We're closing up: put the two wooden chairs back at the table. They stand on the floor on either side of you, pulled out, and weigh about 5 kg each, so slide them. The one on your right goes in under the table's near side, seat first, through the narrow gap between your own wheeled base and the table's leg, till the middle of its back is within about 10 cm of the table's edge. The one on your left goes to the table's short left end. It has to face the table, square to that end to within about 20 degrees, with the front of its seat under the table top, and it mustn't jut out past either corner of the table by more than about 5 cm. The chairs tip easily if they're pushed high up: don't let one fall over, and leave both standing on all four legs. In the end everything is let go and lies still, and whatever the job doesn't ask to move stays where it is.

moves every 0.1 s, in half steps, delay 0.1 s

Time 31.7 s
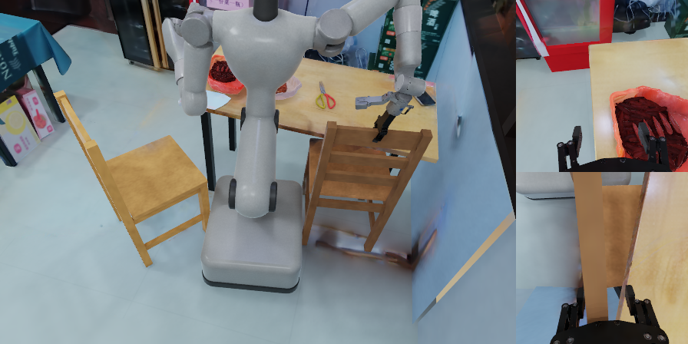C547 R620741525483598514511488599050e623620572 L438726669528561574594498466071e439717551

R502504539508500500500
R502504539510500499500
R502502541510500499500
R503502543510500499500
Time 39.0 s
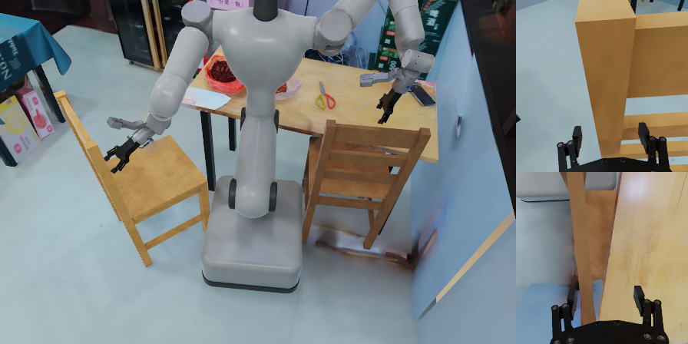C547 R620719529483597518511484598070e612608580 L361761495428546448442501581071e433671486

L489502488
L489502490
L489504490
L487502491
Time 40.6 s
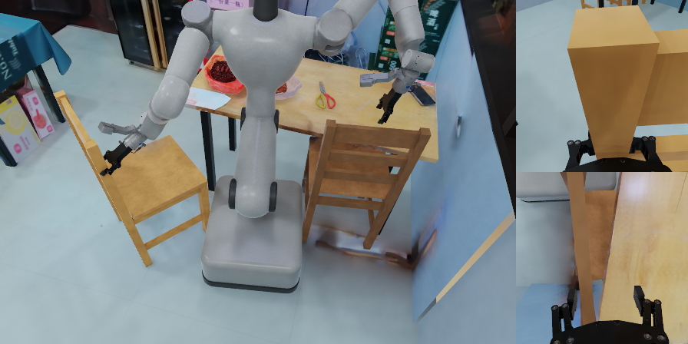C547 R620719529483597518511484598070e612608580 L355762490428545447441500581035e434673486

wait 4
L494498508502502499490
L489498513502506501490
L483498521502508501490
L479496528503510503490
L474496534505512503490
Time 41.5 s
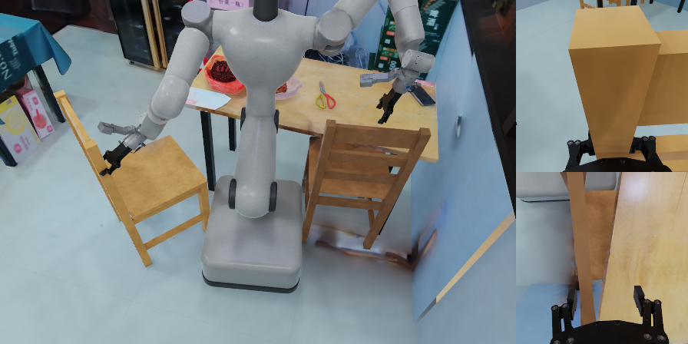C547 R620719529483597518511484598070e612608580 L355762490428546448442500581035e434672486

L471496541505512503490
L472496544503512503490
L473496546503512503490
L472496544502510501490
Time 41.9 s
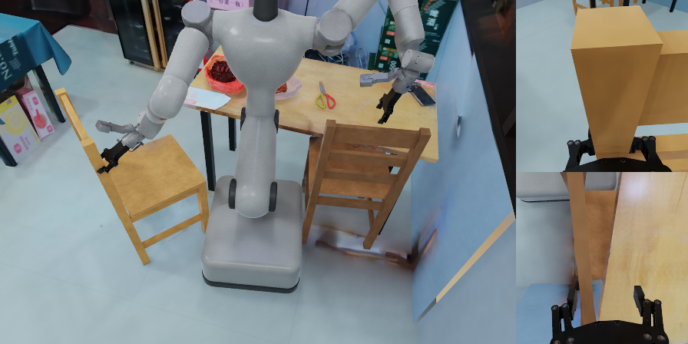C547 R620719529483597518511484598070e612608580 L351762494425546451445499584035e432673486

L474496544504510501490
L474498544505510503490e496512507
L476498543503510503490e496514507
L477498547503510503490
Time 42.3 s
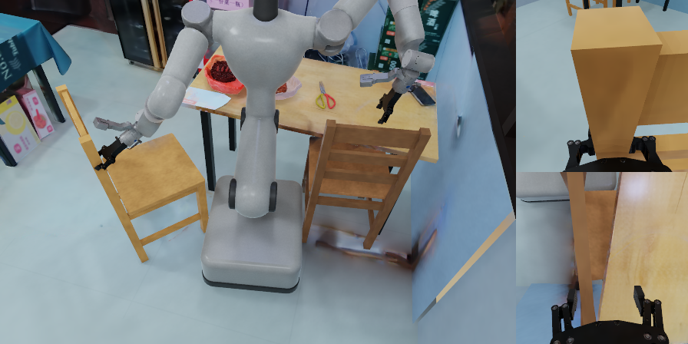C547 R620719529483597518511484598070e612608580 L348762498424546454448499585035e431674487

L477498547504510501490
L477498547504510501490
L477498547504508501490
L477498547503508503490
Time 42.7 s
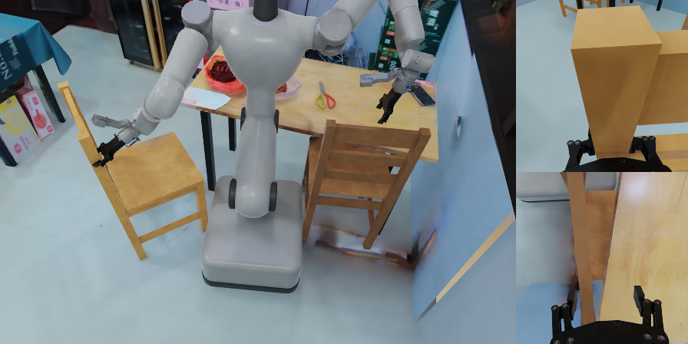C547 R620719529483597518511484598070e612608580 L345762502423546456450500587035e429675489

L477498547503510503490
L479498547504510501490
L479498547504510501490
L480498549504510501490
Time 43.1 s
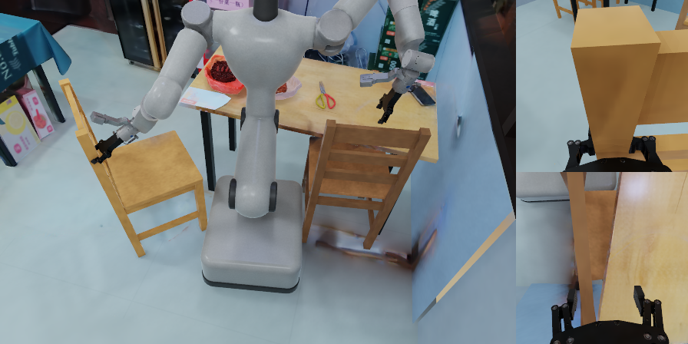C547 R620719529483597518511484598070e612608580 L342762506422546458453500588035e427676490

L480498549504510501490
L480498549504510501490
L500500500500500500490
L500500500
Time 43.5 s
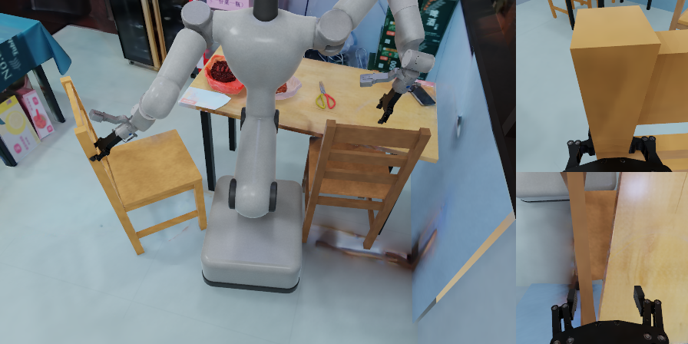C547 R620719529483597518511484598070e612608580 L340762510421546460455500589035e425676491

hold
hold
hold
hold
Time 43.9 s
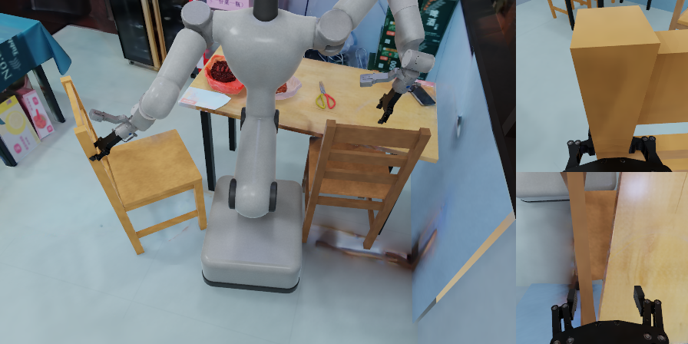C547 R620719529483597518511484598070e612608580 L340762510421546460454500589035e425677491

L496498509502504501490
L491498515502506501490
L489496521502508501490
L485494529503512503490
L482492536503514503490
L481492538503514503490
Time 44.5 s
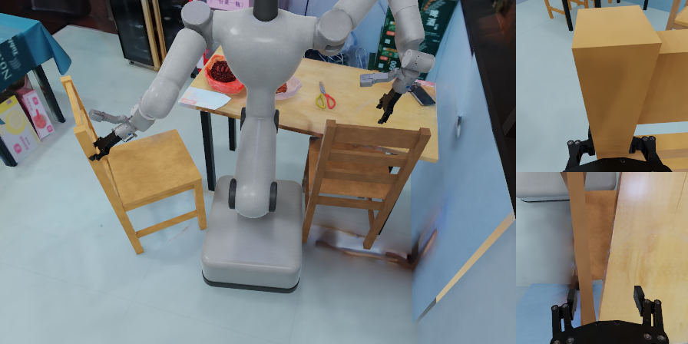C547 R620719529483597518511484598070e612608580 L339762511420546462457499590036e425676491

L482492540503512503490
L484492539503510503490
L484492541503510503490
L484492541503510503490
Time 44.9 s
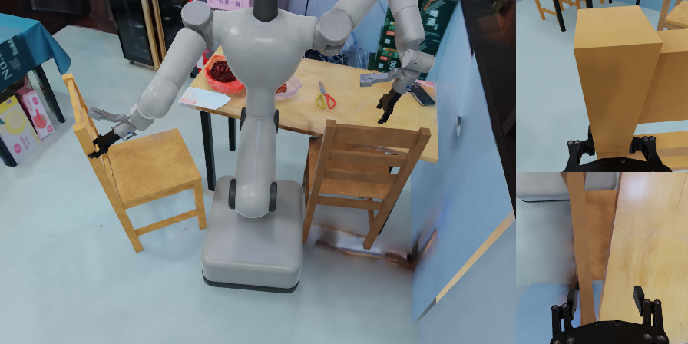C547 R620719529483597518511484598070e612608580 L338762514418546465460499592036e423676492

L484492541503510503490
L484492541503510503490
L483492544501508504490
L483492544501508504490
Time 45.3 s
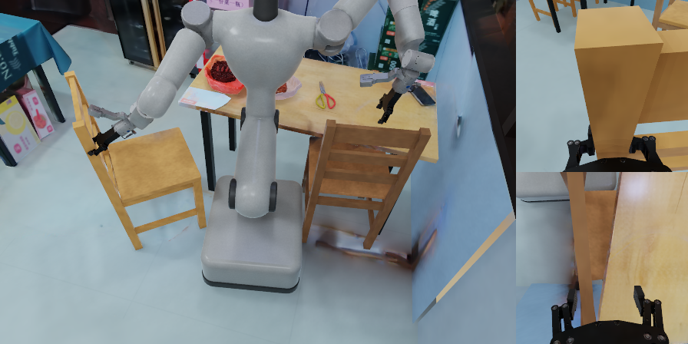C547 R620719529483597518511484598070e612608580 L336762518417546467463499593036e422677493

L485492543503510503490
L486492541503510503490
L486492541503508503490
L485492543503508503490
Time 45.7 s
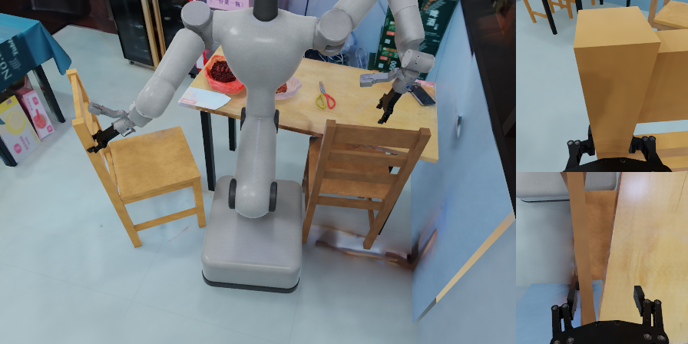C547 R620719529483597518511484598070e612608580 L335762522417545469465499594036e420678494

L485492545503510503490
L485492543503510503490
L486492543503508503490
L486492543503508503490
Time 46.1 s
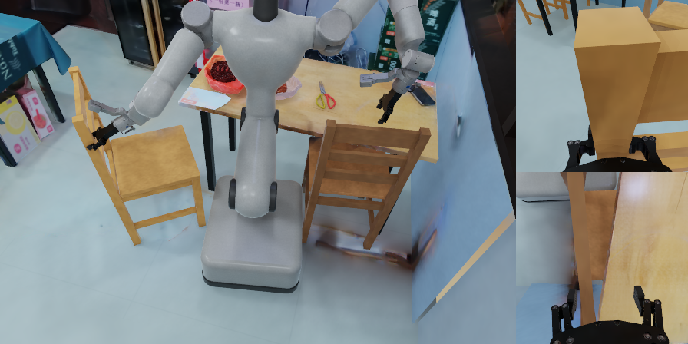C547 R620719529483597518511484598070e612608580 L333762526416545471467499594036e419679496

L486492543502510501490
L486492543502510501490
L486492543505508503490e498510509
L486492543505508503490e498512509
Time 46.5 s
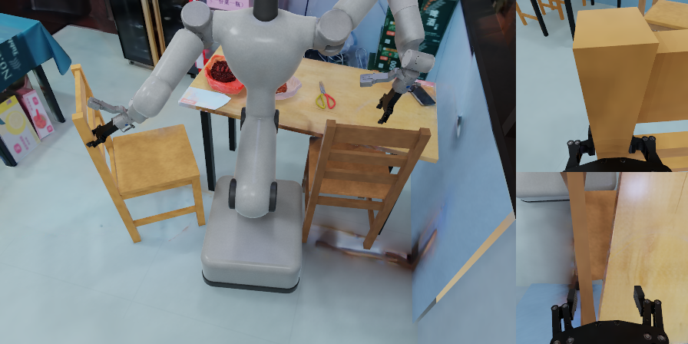C547 R620719529483597518511484598070e612608580 L332762530415545473469500595036e417680497

L486492543503508503490
L486492543503508503490
L487492545503510503490
L486492543505510503490
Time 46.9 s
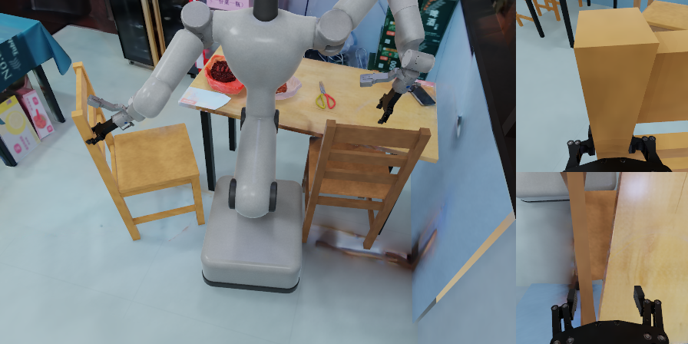C547 R620719529483597518511484598070e612608580 L330762534415545474471499596035e417681499

L486492543505508503490
L488492542502508501490
L489492544502508501490
L489492544503508503490
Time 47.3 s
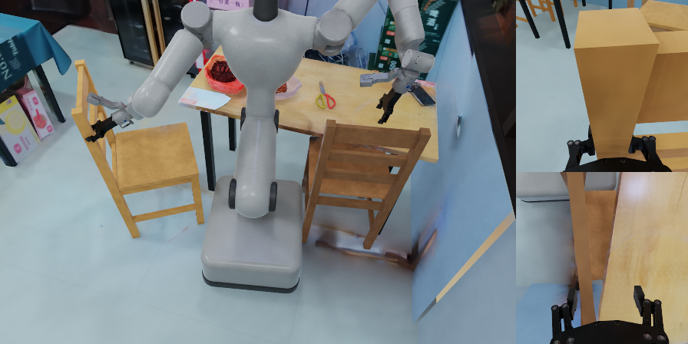C547 R620719529483597518511484598070e612608580 L329762538414545476473499596035e415682500

L488492542505508503490
L488492542505508503490
L489492544502508501490
L489492546502510501490
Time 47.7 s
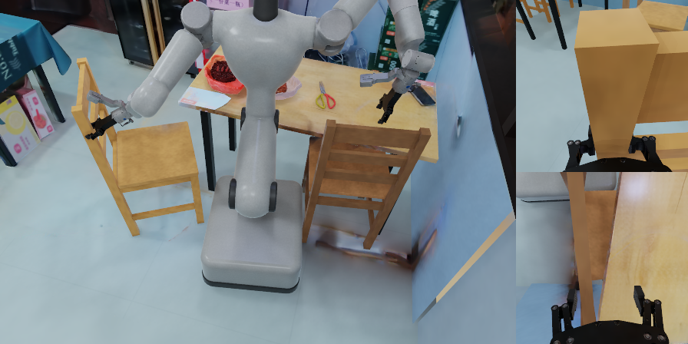C547 R620719529483597518511484598070e612608580 L328761541414545478475499597035e414683502

L489492546505510503490e499510511
L490492542505508503490e501512510
L490494542505508503490
L490492542505508503490
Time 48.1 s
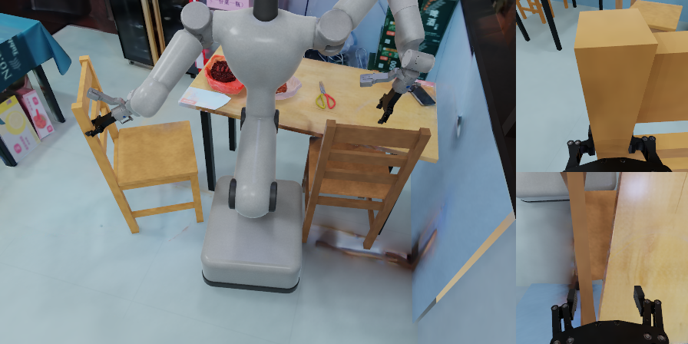C547 R620719529483597518511484598070e612608580 L326761546413545480478499597035e413684504

L489492544502508501490
L489492546502508501490
L491492546504508501490
L493492543505508503490
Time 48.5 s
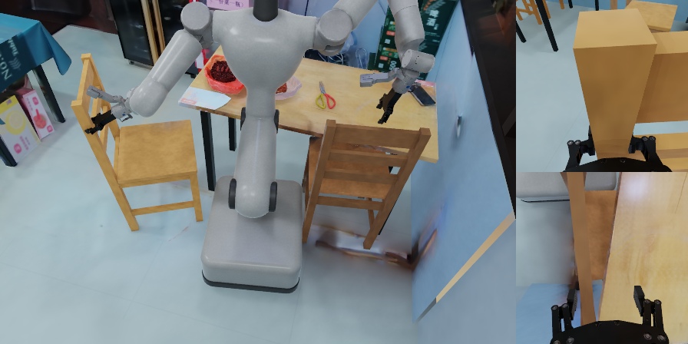C547 R620719529483597518511484598070e612608580 L325761550413545482480500598035e412685506

L491492544505508503490
L491492546505508503490
L491492546504510501490
L491492546504510501490
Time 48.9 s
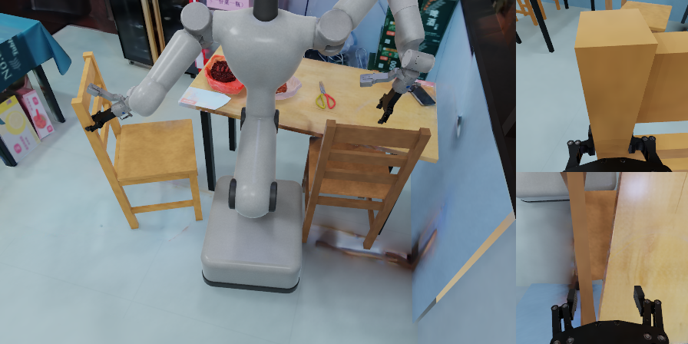C547 R620719529483597518511484598070e612608580 L324761554412545484482499598035e411686507

L493492543502508501490
L493492545503508503490
L493492545505508503490
L493492543504508501490
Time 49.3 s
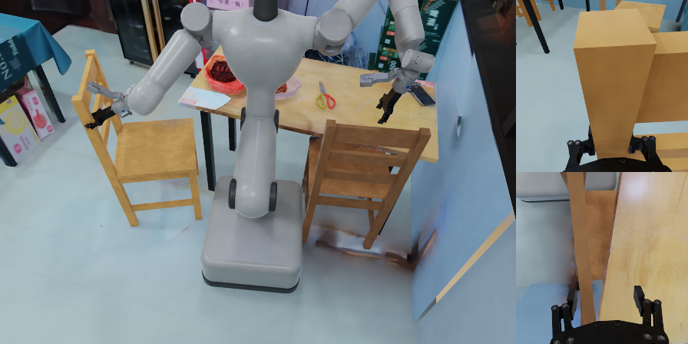C547 R620719529483597518511484598070e612608580 L323761558412545486484500599035e409686509

L493492543504508501490
L493492545504508501490e499512513
L493492545505508503490
L495492543505508503490
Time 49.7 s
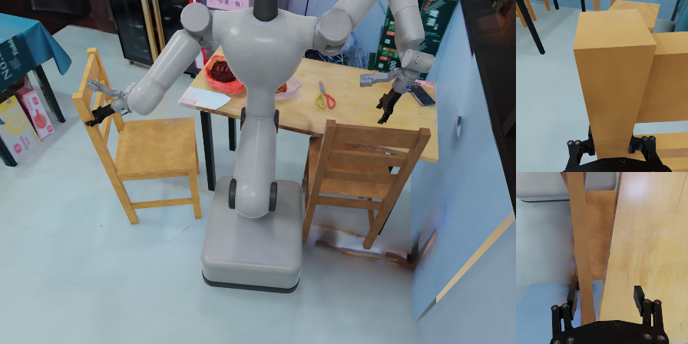C547 R620719529483597518511484598070e612608580 L322761562412545488487500599035e409687511

L494492541504508501490
L495492543502508501490
L495492545502508501490
L495492545504508501490
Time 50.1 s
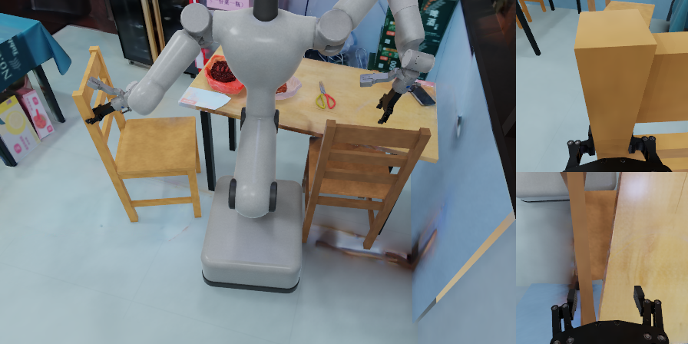C547 R620719529483597518511484598070e612608580 L321761566411545490489500599035e408688513

L495492543504508501490
L495492543505508503490
L495492545505508503490
L495492545504508501490
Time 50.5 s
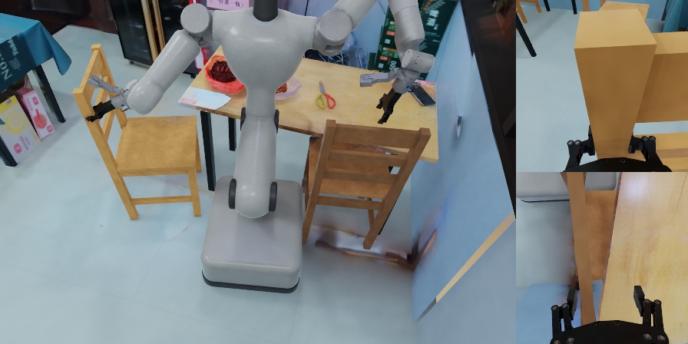C547 R620719529483597518511484598070e612608580 L320761570411545492491499600035e407689515

L495492545504508501490
L497492544504508501490
L497492544502508501490
L497492544502508501490
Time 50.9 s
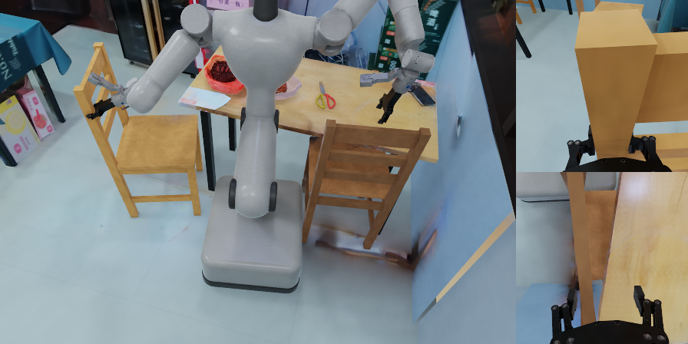C547 R620719529483597518511484598070e612608580 L319761575411545494493499600035e406690518

L497492544504508501490
L497492542504508501490
L497492542504508501490
L499492542504508501490
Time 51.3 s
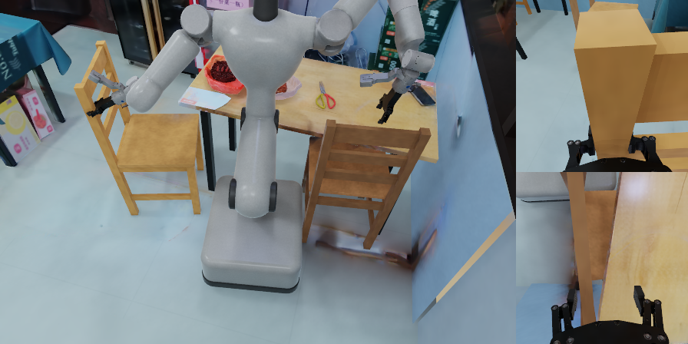C547 R620719529483597518511484598070e612608580 L319761579411545496496500600035e405690520

L499492535505506503490
L502494522502502501490
L503498512
L504500507502498499490
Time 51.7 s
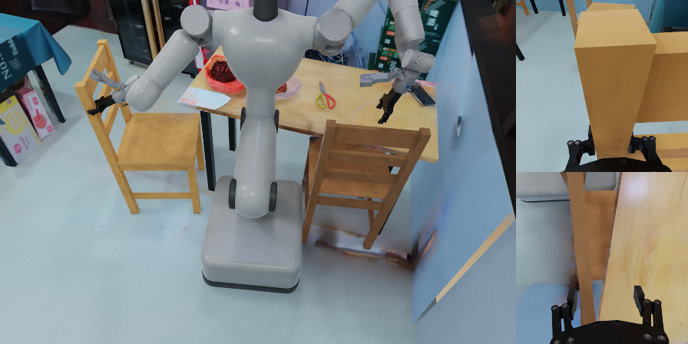C547 R620719529483597518511484598070e612608580 L319761581411545497496500600035e405691521

L505502503
L504504501499496498490
L505504497
L506504498
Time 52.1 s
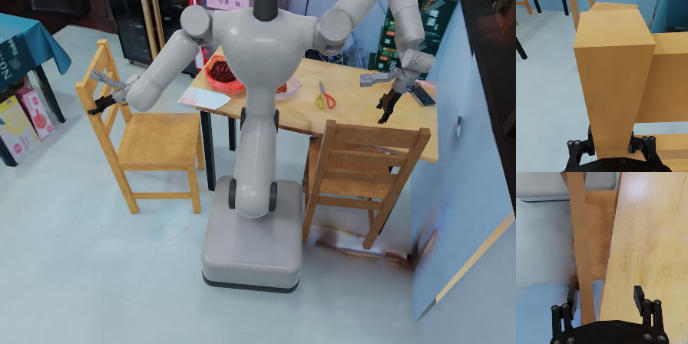C547 R620719529483597518511484598070e612608580 L319761581411545495494500600036e405692522

L504504499e508508500
L504504499e508508500
L504504499
L504504499
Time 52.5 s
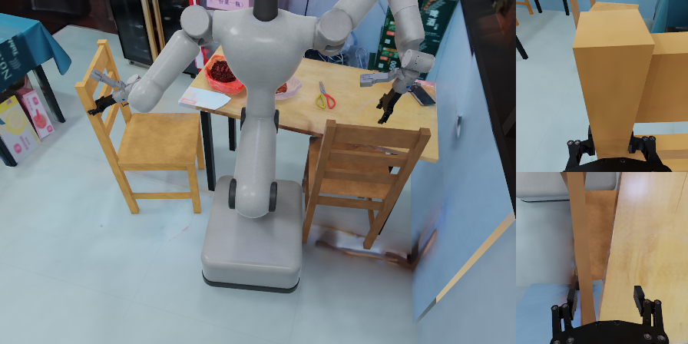C547 R620719529483597518511484598070e612608580 L319761581411545495494500600036e406692522

L504504499
L504504499
L504504499
L502502506
L500498515502502499490
L499496521502506499490
L497494528504508501490
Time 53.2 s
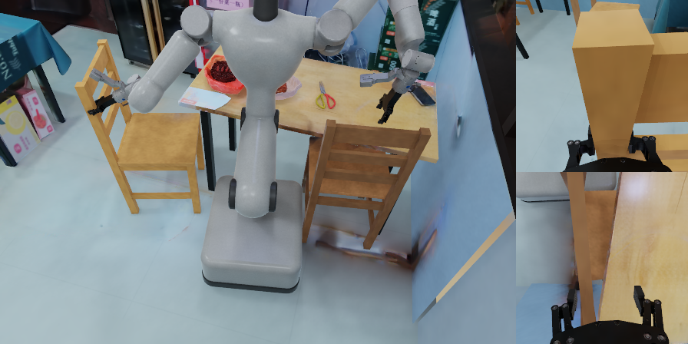C547 R620719529483597518511484598070e612608580 L319761581411545494494500600036e406692522

L496490532504510501490
L497488536504512501490
L498488538504510501490
L498488540504510501490
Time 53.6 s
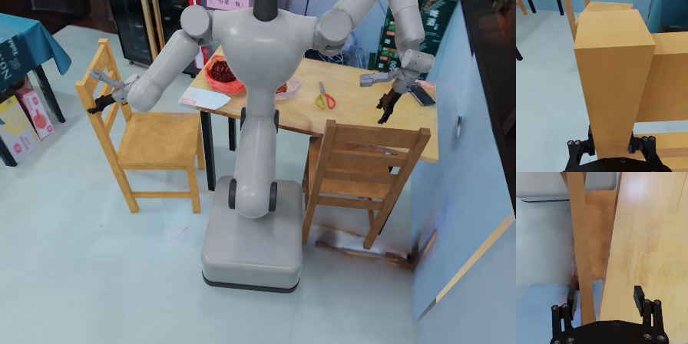C547 R620719529483597518511484598070e612608580 L318761584411546498498500600035e405692522

L497488544505510503490
L497488544505508503490
L497488544504508501490
L499488544502508501490
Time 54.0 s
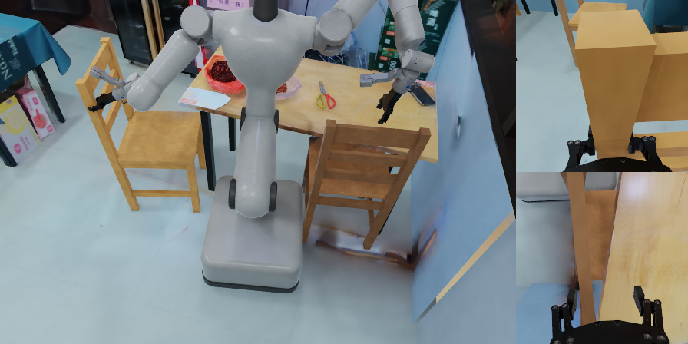C547 R620719529483597518511484598070e612608580 L318761587411546501501500600035e404692524

L499488544505508503490
L499488544505508503490
L497488544504508501490
L498488546504508501490
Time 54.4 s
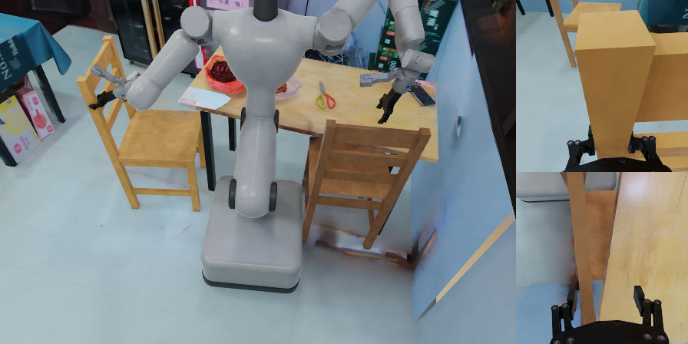C547 R620719529483597518511484598070e612608580 L318761592411546503503500600035e404693526

L499488544505508503490
L499488544505508503490
L499488544504508501490
L499488544504508501490
